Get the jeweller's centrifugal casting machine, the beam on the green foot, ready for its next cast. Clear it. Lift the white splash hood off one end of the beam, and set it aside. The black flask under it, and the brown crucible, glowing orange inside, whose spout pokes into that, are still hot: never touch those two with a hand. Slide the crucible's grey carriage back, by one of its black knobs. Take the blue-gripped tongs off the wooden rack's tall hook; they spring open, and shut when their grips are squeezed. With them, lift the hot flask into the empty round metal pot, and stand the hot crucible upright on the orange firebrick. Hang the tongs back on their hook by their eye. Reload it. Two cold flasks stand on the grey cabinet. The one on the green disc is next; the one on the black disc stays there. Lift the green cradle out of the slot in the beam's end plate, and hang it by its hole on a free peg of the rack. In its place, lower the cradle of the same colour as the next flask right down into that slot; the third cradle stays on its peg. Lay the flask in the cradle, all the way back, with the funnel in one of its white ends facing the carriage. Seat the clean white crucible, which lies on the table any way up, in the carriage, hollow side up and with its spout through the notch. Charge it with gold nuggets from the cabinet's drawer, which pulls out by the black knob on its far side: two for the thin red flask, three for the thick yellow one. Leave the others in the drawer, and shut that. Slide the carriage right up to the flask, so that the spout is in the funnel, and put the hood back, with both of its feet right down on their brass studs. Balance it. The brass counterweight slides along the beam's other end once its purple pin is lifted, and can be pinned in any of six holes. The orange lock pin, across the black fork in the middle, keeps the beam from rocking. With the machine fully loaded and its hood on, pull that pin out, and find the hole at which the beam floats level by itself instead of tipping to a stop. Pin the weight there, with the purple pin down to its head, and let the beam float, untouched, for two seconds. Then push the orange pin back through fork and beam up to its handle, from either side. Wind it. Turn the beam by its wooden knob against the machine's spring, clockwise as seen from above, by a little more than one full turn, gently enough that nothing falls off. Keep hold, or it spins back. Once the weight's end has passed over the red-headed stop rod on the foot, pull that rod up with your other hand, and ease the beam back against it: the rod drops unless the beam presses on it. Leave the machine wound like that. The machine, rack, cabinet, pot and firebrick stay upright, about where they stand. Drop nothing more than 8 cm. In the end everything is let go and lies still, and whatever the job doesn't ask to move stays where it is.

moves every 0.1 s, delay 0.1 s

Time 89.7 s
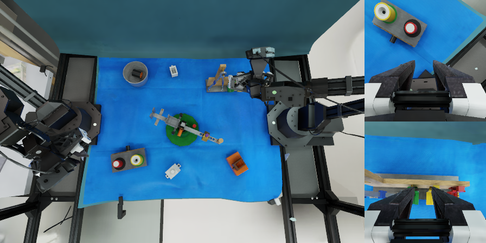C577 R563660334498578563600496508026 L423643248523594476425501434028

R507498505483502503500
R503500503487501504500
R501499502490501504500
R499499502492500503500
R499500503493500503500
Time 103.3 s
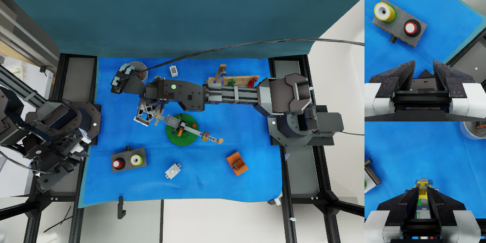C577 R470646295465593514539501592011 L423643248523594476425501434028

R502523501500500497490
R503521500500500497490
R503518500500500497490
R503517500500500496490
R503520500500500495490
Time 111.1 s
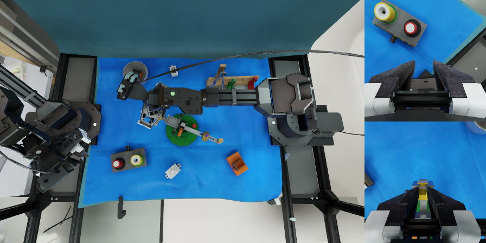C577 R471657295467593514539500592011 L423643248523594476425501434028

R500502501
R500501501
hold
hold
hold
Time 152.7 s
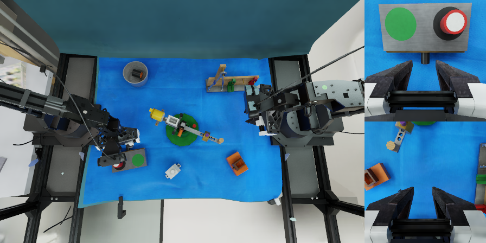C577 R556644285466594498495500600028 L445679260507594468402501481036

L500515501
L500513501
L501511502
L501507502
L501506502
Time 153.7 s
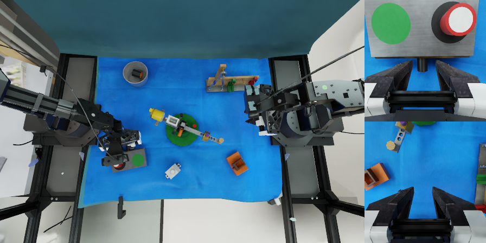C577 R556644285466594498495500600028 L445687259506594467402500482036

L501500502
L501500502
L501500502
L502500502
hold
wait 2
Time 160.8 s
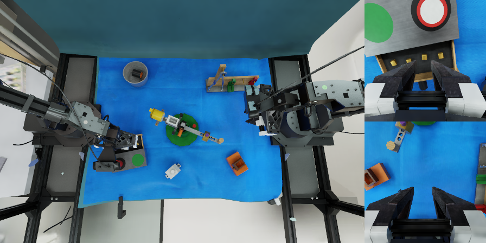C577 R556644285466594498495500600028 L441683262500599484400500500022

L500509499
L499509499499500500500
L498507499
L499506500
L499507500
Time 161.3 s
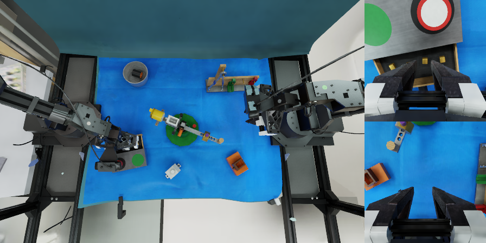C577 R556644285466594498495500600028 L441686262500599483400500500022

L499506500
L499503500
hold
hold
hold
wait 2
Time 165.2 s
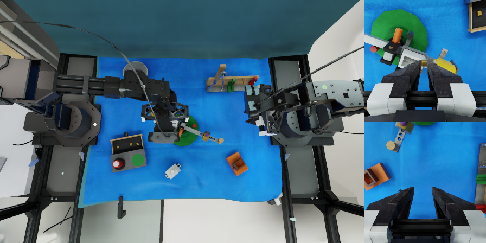C577 R556644285466594498495500600028 L488658282497598482400496500008

L515499504500501497493
L513498504501501497493
L512497502
L511497503
L511497503
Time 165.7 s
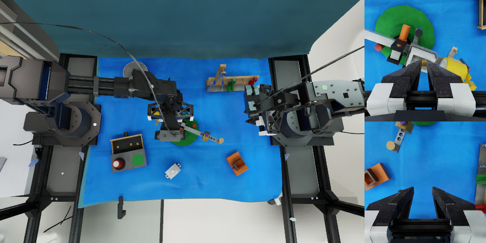C577 R556644285466594498495500600028 L492661283497599483400496500008

L510496502
L508494502
L506492501
L505492500
L505492500
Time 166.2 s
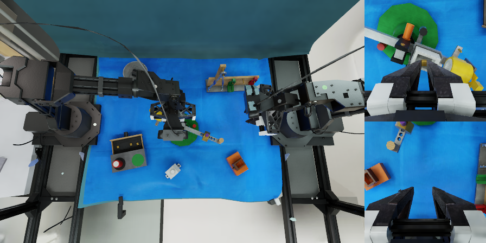C577 R556644285466594498495500600028 L494662284497599483400497500008

L505493500
L503493500
L502496500
L501497500
L500497500
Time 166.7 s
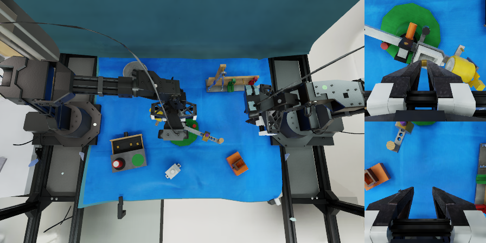C577 R556644285466594498495500600028 L495661284498599483400498501008

L500497500
L500497500
L500497500
L501497500
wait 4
L500504500
L500508500
L499507500
L498507500
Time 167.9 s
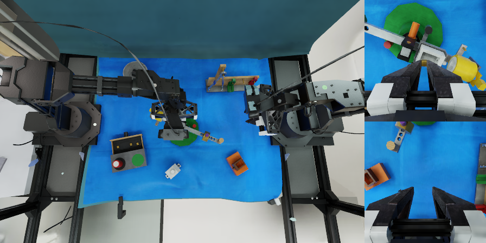C577 R556644285466594498495500600028 L496660284500599484400500501008

L496506499499500502514
L496506500500500502513
L496506499500500502510
L496506499
L497505499
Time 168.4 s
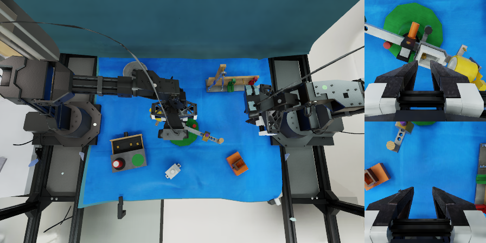C577 R556644285466594498495500600028 L495661284500599483400500501019

L499503499
L500502499
L491487496501498501500
L481472492502497501500
L472469486503496500500
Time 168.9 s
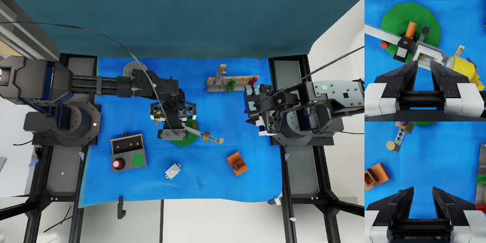C577 R556644285466594498495500600028 L492658284499599484400498497019

L466475481503496500500
L464484481504496500500
L463491481504495500500
L462495482504495500500
L462498482504495500500
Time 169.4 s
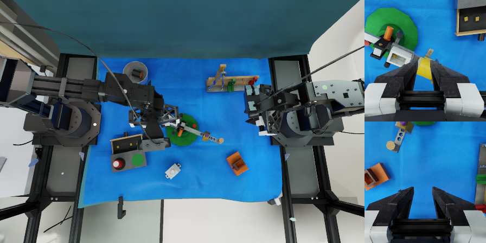C577 R556644285466594498495500600028 L479651277500599489401498489019

L463504483504495500500
L464510483504495500500
L465512484504495501500
L470521486504496501500
L474530489503497501500
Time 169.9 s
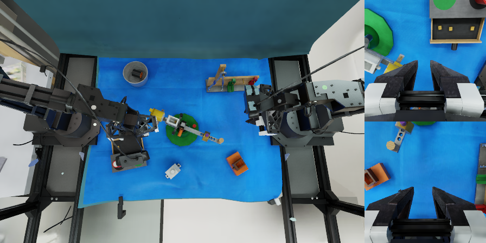C577 R556644285466594498495500600028 L461654269500600495402499479019

L478534490503497500500
L481536492503498500500
L484539493502499500500
L487538494502499501500
L491528496
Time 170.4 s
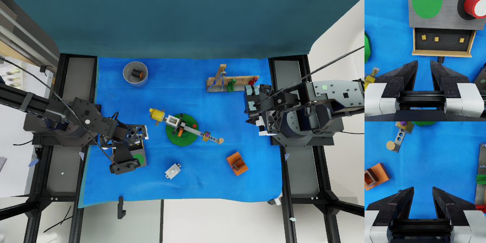C577 R556644285466594498495500600028 L453669266501600497403500475019

L492525497502500501500
L492523497
L492523497501499501500
L493520497
L494517498
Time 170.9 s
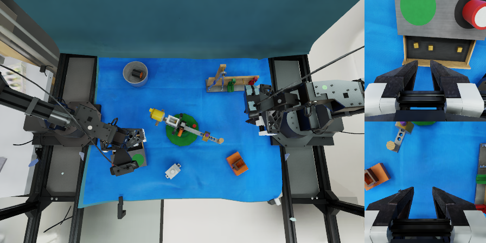C577 R556644285466594498495500600028 L450677265502600498404501473019

L495515498
L496514498
L495514498502500502500
L495513498
L495512499
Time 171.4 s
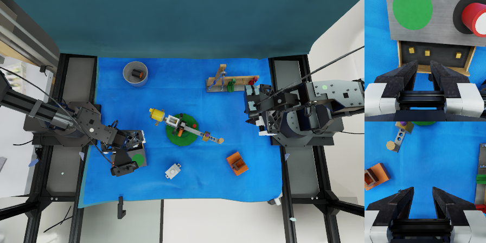C577 R556644285466594498495500600028 L449681264502600498404501472019

L496510500
L497507500
L497506500
L498505500
L498505500
L498505500
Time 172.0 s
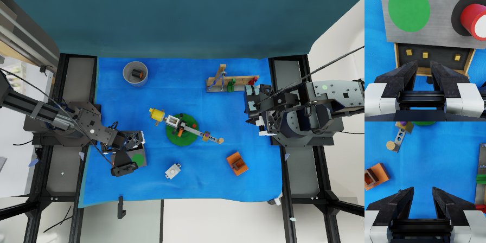C577 R556644285466594498495500600028 L448682264501600499404501472019

L499504499
L499502500
hold
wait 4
L500504500
L501508500
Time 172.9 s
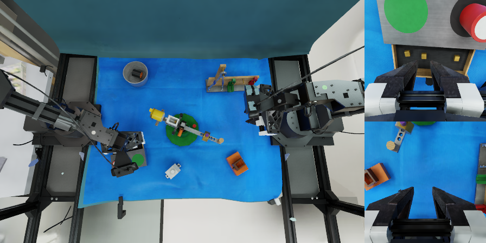C577 R556644285466594498495500600028 L448684264500600500404500473019

L501509499
L501509499500501500500
L501506500
L500506500
L500506500
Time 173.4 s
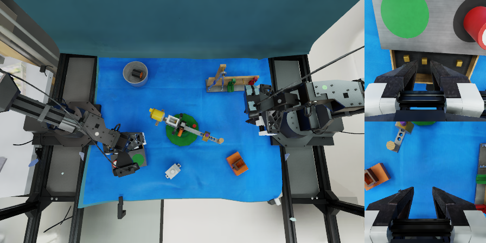C577 R556644285466594498495500600028 L448687264500600500404500473019

L500505500
L500502500
hold
hold
hold
L500500500500501500480
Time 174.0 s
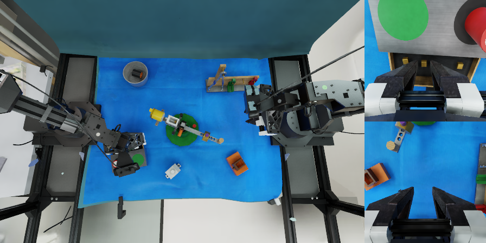C577 R556644285466594498495500600028 L448688264500600500404500473019

L500500500500501500480
L500500500500501500492
L500500500500500500493
L500500500500500500493
L500500500500500500493
L500482501
L499463502
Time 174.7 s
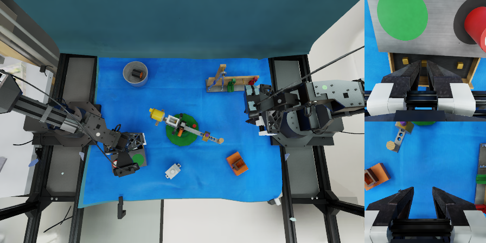C577 R556644285466594498495500600028 L447688264499600500404499474007

L500447508
L500441514
L503439519
L506439522
L522449523
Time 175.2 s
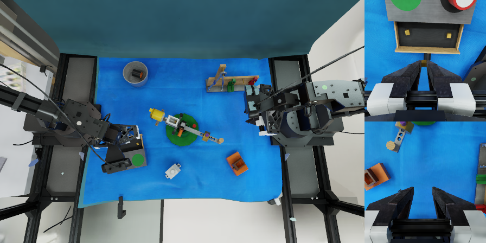C577 R556644285466594498495500600028 L446665270498600500403498475007

L537457523
L544474520
L545486516
L543492512
L544494512
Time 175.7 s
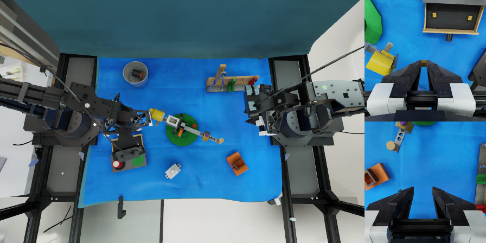C577 R556644285466594498495500600028 L460655277499600500403499475007

L544495512
L543495513
L543495513
L541494513
L538494512
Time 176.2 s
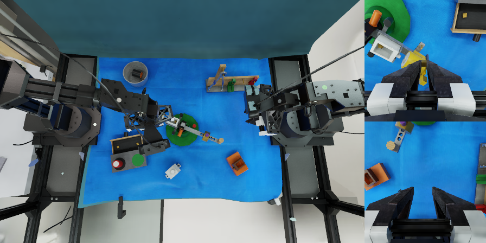C577 R556644285466594498495500600028 L479655281498600500403498475007

L529494510
L523499508
L518502507
L516503506
L514501506
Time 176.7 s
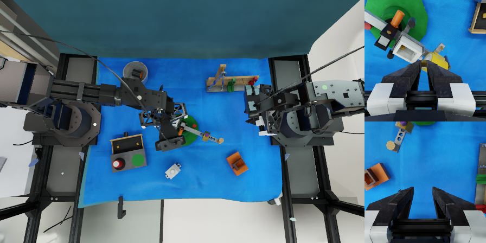C577 R556644285466594498495500600028 L487658283498600500403498475007

L512500505
L512498506
L511498505
L512499506
L512498506
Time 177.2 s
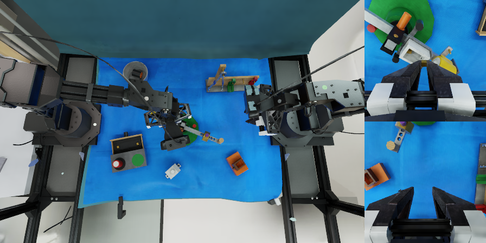C577 R556644285466594498495500600028 L490661284497600500403498475007

L509496505
L507494505
L505493504
L505492504
L505493504
L505492504
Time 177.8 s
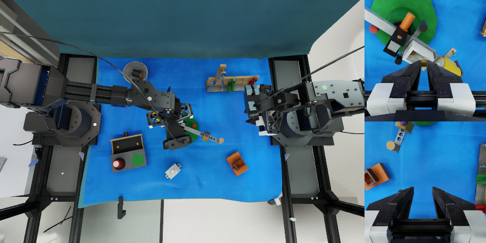C577 R556644285466594498495500600028 L491662285498600500403498475007

L504494503
L503495502
L501497501
L500497500
L500497500
L500497500
L500498499
L500498500
hold
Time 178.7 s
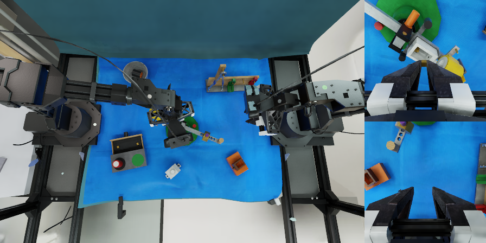C577 R556644285466594498495500600028 L492661286500600500404499474007

hold
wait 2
L500505500
L500510500
L499510501
L497509500
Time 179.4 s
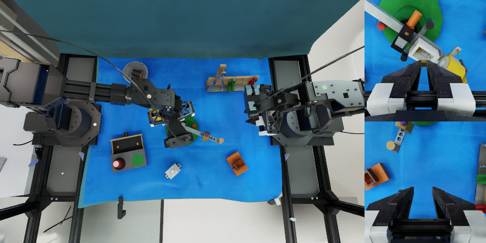C577 R556644285466594498495500600028 L493661286502600500403501474007

L496508500500500502514
L497506500500500502513
L497506501500500502510
L497506500
L497506500
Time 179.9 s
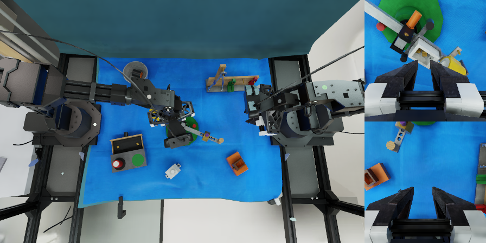C577 R556644285466594498495500600028 L493661286501600500403501474019

L498505500
L499503500
L493491497500495501500
L488479495500491500500
L478478490500484500500
